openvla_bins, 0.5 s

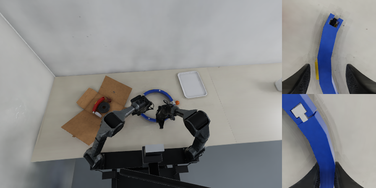R 127 197 1082, -18 48 86, 2 87 -49, 18. L 2 133 1100, -7 38 92, 85 -46 26, 49. Camera 1070, 0 -49 -87

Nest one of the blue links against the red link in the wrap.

128 128 128 128 128 128 0 128 132 134 127 128 129 14
